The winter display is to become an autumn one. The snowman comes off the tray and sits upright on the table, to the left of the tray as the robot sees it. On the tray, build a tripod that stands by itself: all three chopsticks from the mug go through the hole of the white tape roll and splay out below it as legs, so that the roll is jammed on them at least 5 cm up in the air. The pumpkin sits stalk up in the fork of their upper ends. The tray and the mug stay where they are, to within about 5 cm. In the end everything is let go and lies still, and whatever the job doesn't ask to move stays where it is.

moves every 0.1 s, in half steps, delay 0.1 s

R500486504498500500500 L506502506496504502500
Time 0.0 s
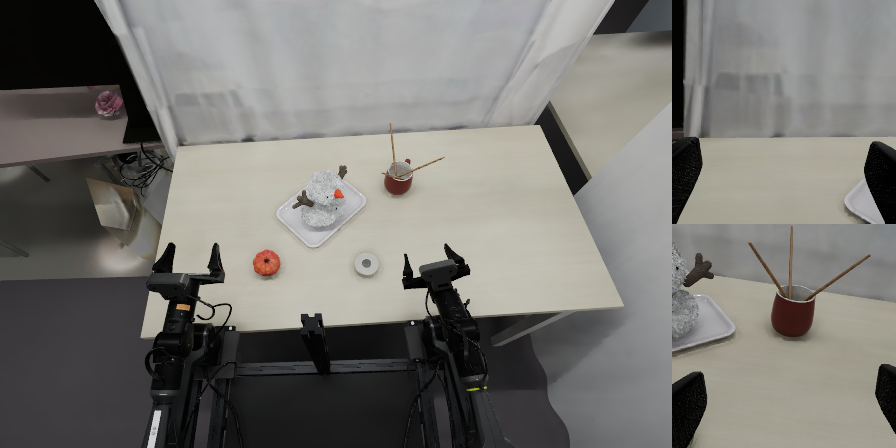C561 R558713344485527595597486519100 L416693337499496600600499501100

R500474508494502502500 L511506511494506504500
R501448522490504503489 L523510521488512505500
R500428532486506505489 L537510530486518509500
R500428534488506505494 L537504530488518509500
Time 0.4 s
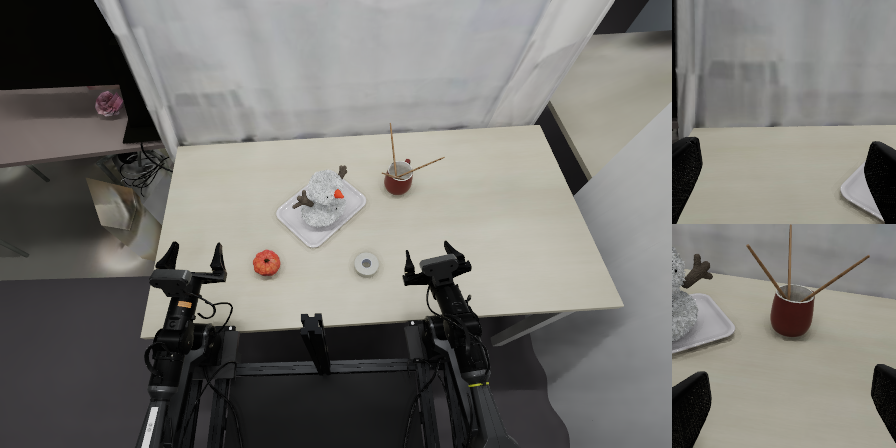C561 R558708346486531594597487519092 L418696340502503600600499498100

R498432542488506505489 L540500532489518511494
R497436550484506505490 L544498536489520511494
R497434558484506507495 L550502541487522513500
R498452542488506505500 L539494530493516510500
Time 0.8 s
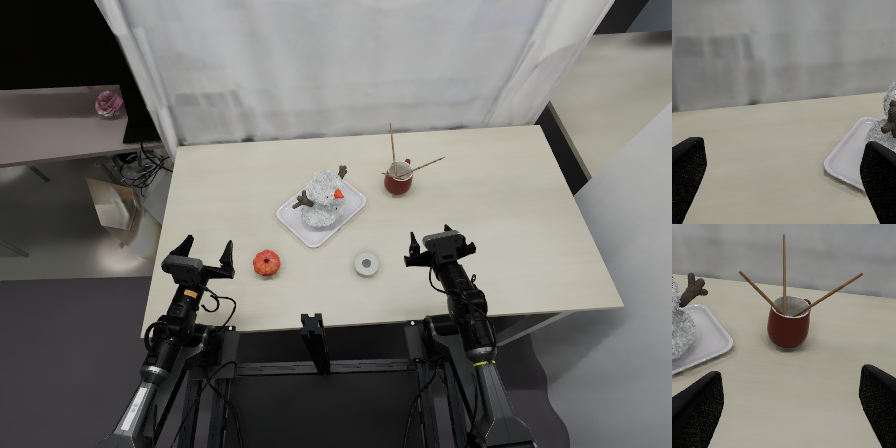C561 R558697353487538592598491518080 L424699345512515598599503487094

R499460550488506505490 L540496532493518510500
R499462560486506505490 L548502539492522508500
R498456574484506503495 L558508547490526507500
R497464556490506503500 L544500536494520504500
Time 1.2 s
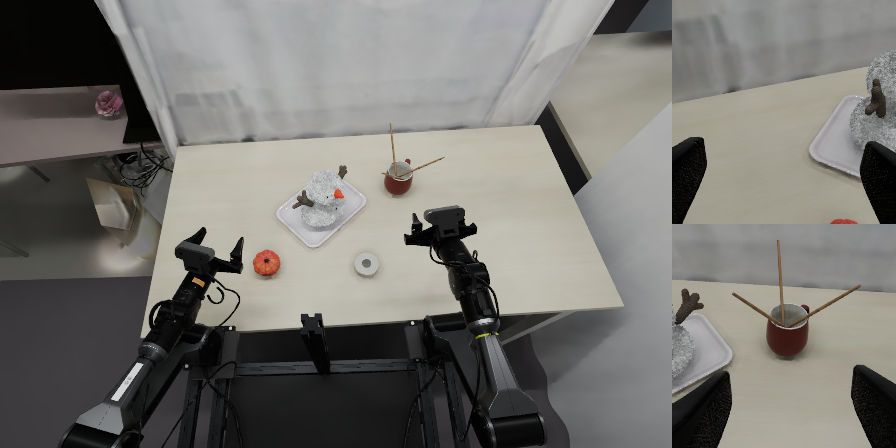C561 R557690361489545589599495515070 L430702350520524595597508477094

R499472558490506503492 L550502541494524500492
R501476564488506503492 L558508547492526500492
R498476572486504503500 L565512553490528499500
R499480560490504503500 L569512556490530497500
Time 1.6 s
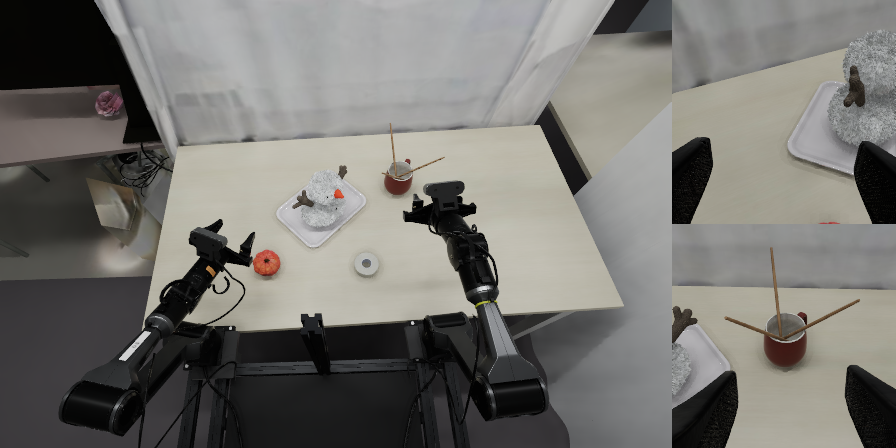C561 R557684373491551586599498512063 L439706358532533589593508464087

R498486546492504504500 L573512558490532493500
R498492538494502502500 L573514554490532491500
R501494524 L571516554491532488492
R501496514 L569520556489532485492
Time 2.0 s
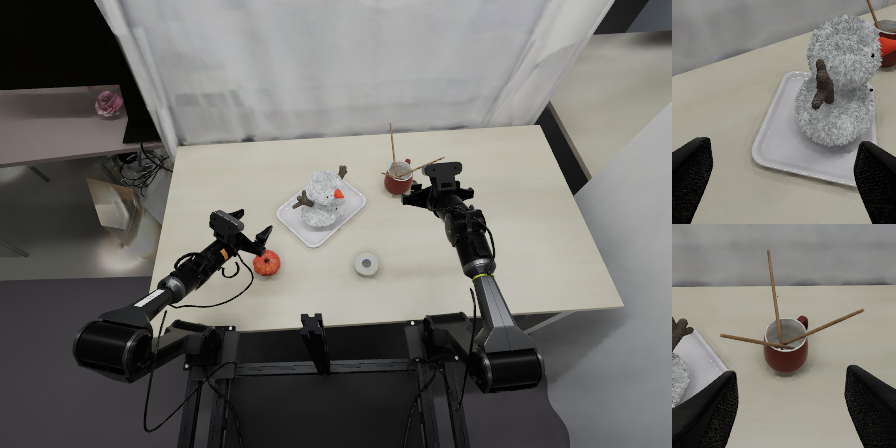C561 R557684379491554583599500511063 L448711366545539580586503450085

R502498508 L563514551491530486500
R500498506 L558510543493528486500
R502496506 L548508537495524488500
R502496506 L541506530497520488500
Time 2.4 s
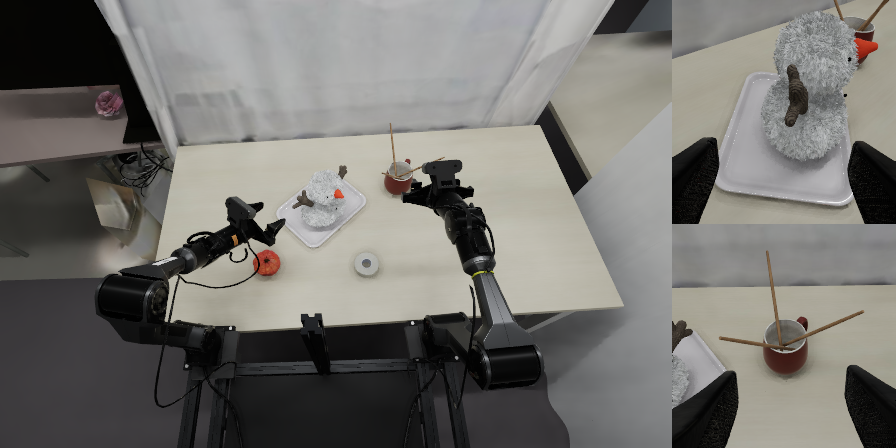C561 R557684379491555583599500511063 L458715374561540569577494436079

R500498504 L533504524497516490500
L527502519498514492500
L521498515498510494500
L517498513498510494500
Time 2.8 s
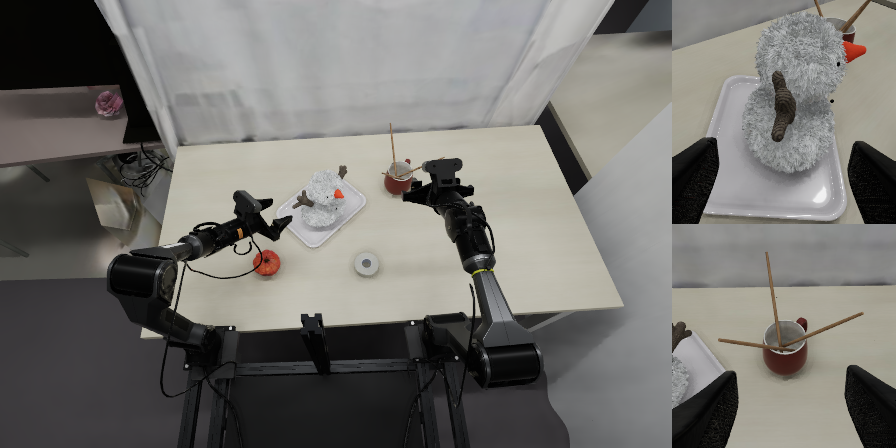C561 R557683380491555583599500511063 L462717377566540564572490431079

L517498513498508492500
L519500515498510492500
L519500515500510494500
L517498513500508494500
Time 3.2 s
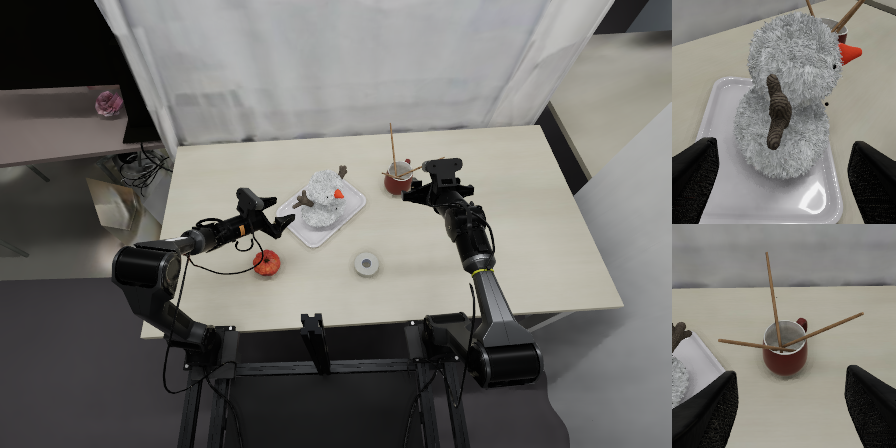C561 R557683380491555583599500511063 L464718379570539560569487428079

L512496509500506496500
L508494506
L508494504
L506494504
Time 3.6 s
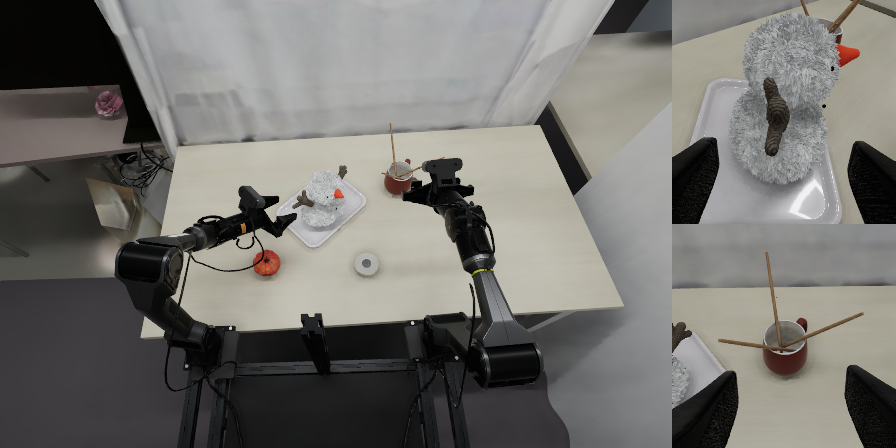C561 R557683380491555583599500511063 L465718380571539559567486427079

L506494504
L506496502
L504498502
hold
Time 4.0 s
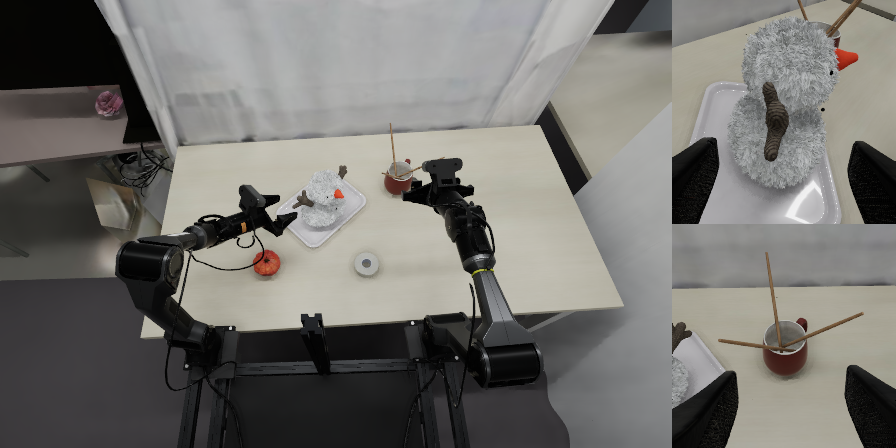C561 R557683380491555583599500510063 L465717380572538558567486427079

hold
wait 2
L506502504500500500492
L509506510500498500492
L523516523500498500486
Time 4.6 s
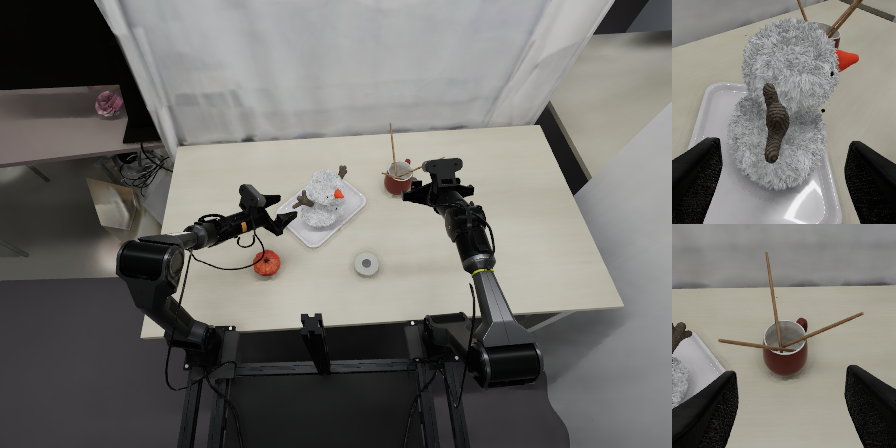C561 R557683380491555583599500510063 L466718381572538558567485427072

L534524534500498500490
L544532542500496500485
L548538545500496502489
L546538542502496502488
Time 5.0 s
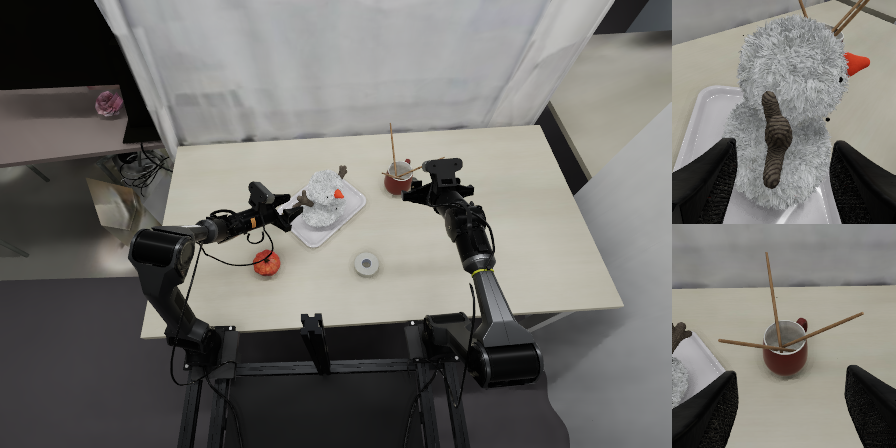C561 R557683380491555583599500510063 L472722386573537558566484427054

L542534538502496502493
L529524528502498502494
L519514519
L509508510500498504460
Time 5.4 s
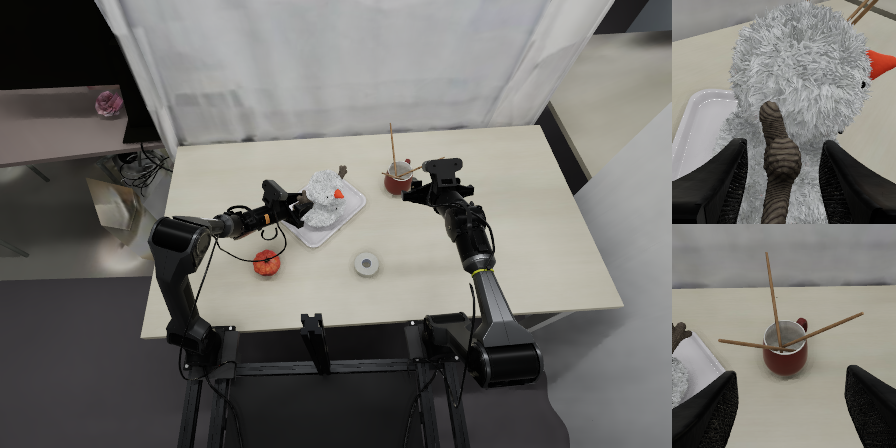C561 R557683380491555583599500510063 L478727392573536558567484427043

L506504504500498504460
L502504502500498504473
L500504502500498502483
L500504502500498502483
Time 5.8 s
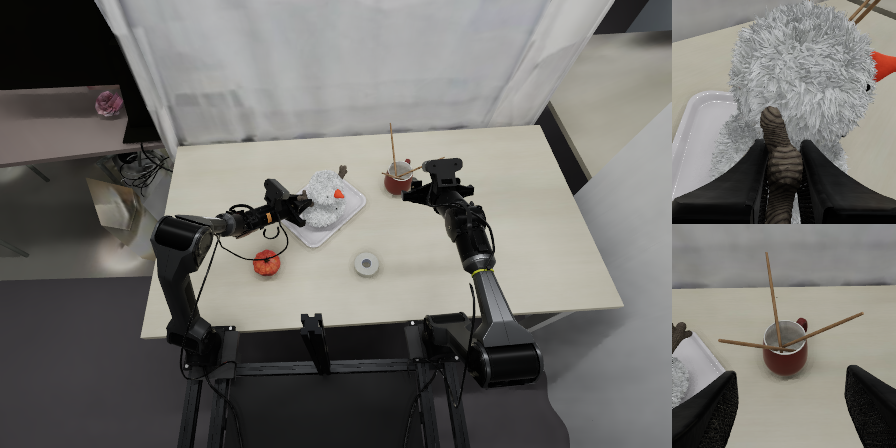C561 R557683380491555583599500510063 L479727392572537559567484427017

L500504500500498502484
L500496500
L500486500
L494468500500498502490
L486450501500496502490
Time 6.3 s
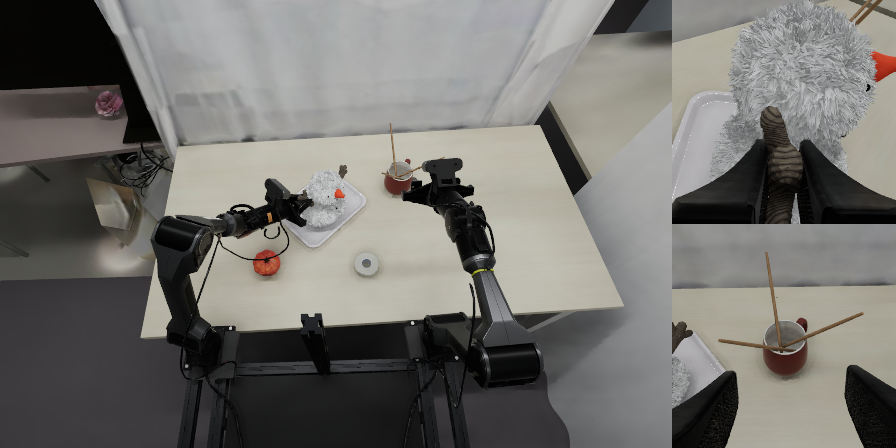C561 R557683380491555583599500510063 L479727392572537559568485428017

L460446504500490500490
L438442507504486496490
L448454505504488496490
L440472503502486496490
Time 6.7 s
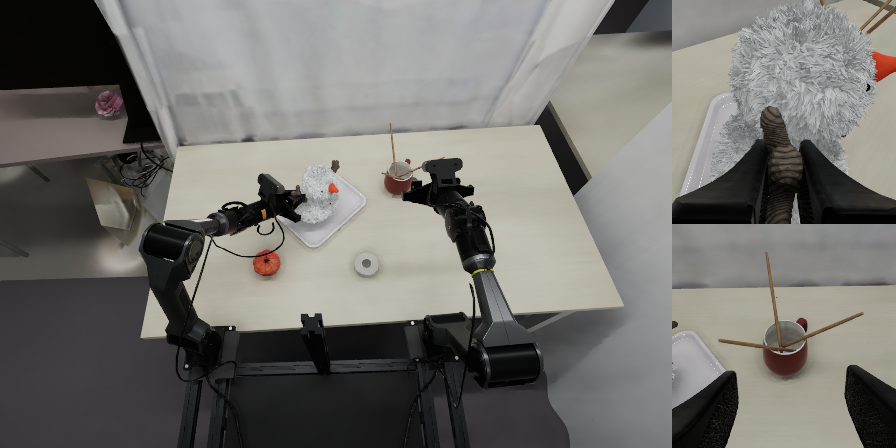C561 R557683380491555583599500510063 L471721394566539564573486433017

L430484500502484496490
L416486500502482496490
L438482501504488496490
L440478503508488494490
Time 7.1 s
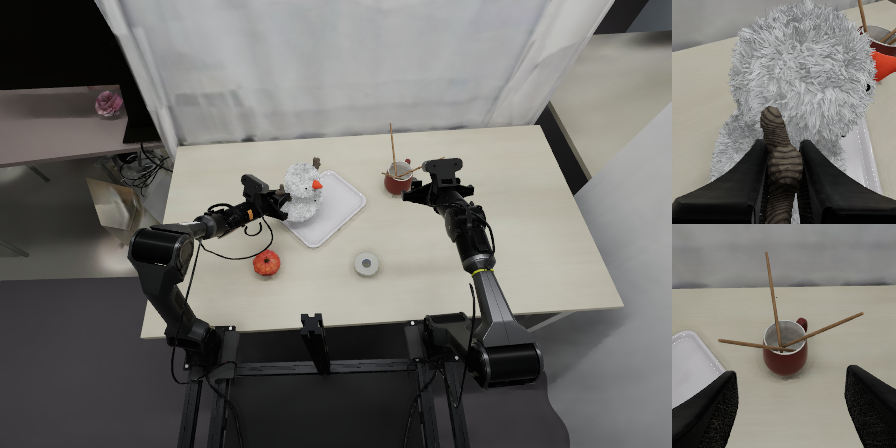C561 R557683380491555583599500510063 L459722395559542569580485442017

L434476503508486494490
L422478502508484494490
L440476503508486494490
L440476503508488494490
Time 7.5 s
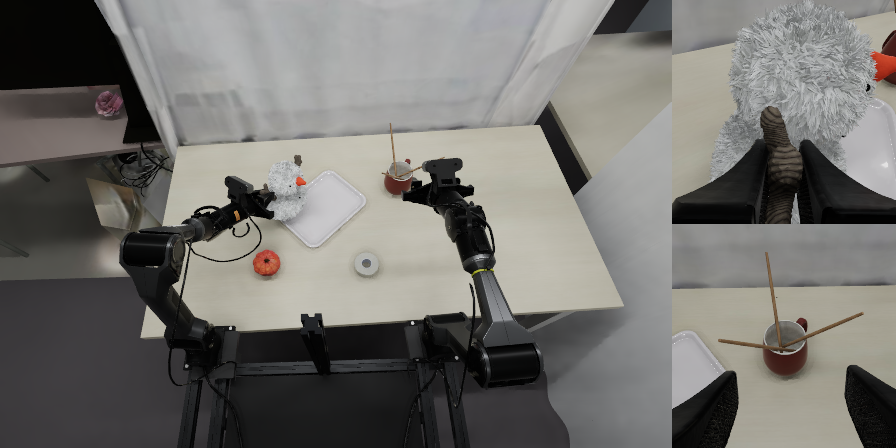C561 R557683380491555583599500510063 L449723395553542574584485448017

L434476501508486494490
L420476502508482494490
L442478501508488496490
L442480501508488496490
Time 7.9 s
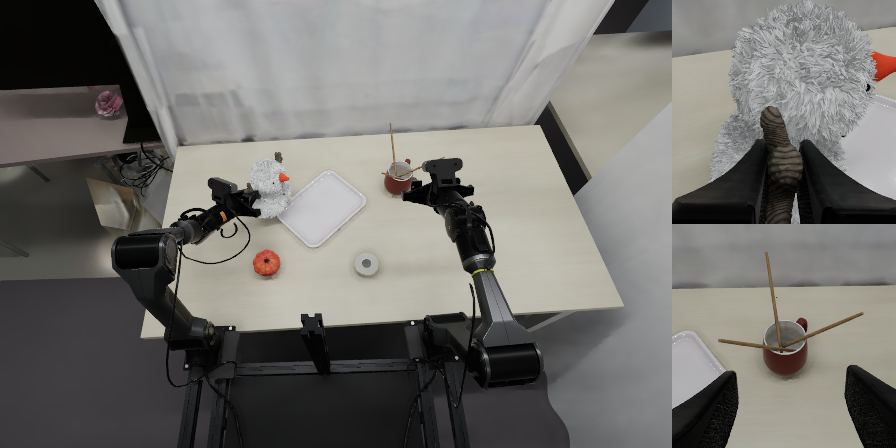C561 R557683380491555583599500510063 L437723396545542579589485457017

L436480501508488496490
L424480502508484496490
L444480499508488498490
L444482499508488498490
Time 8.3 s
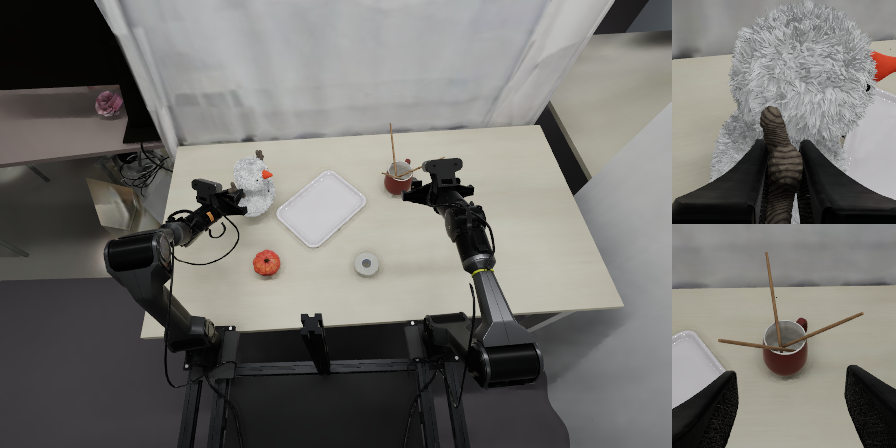C561 R557683380491555583599500510063 L425723397537541583593485466017

L436484501508488498490
L424486502508484496490
L426498502508484496490
L434510505508488498490
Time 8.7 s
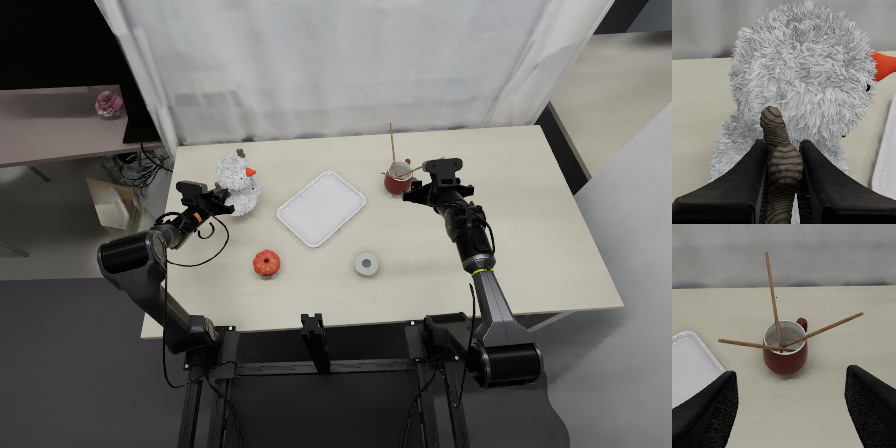C561 R557683380491555583599500510063 L412724397527541587596485477017

L458516504508492498490
L478516505508496496490
L490508503508498498490
L494508502506500498490
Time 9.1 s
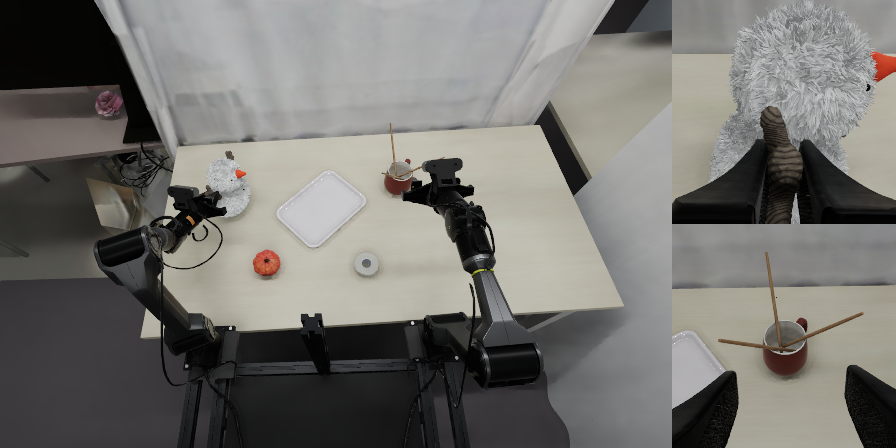C561 R557683380491555583599500510063 L407727398525539588597485479017

L496506498
L496504498
L496504496500498500526
L496504496500498500526
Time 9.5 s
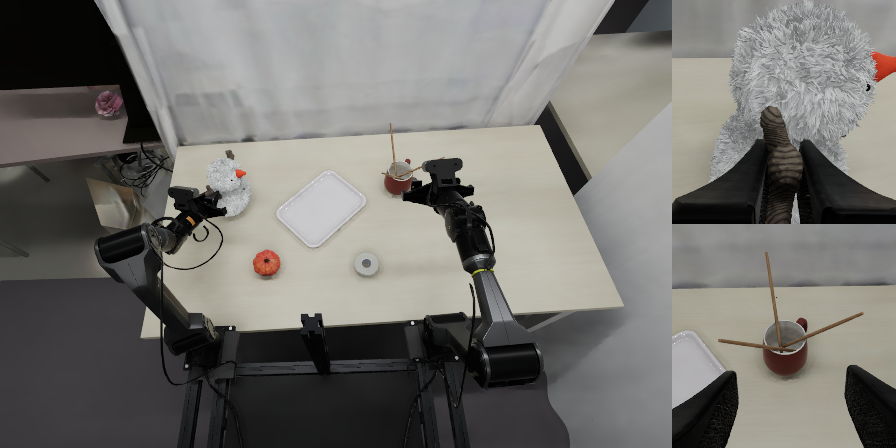C561 R557683380491555583599500510063 L407728398525538589597485479022

L496504496500498500519
L496504496
L498502496
L500502496
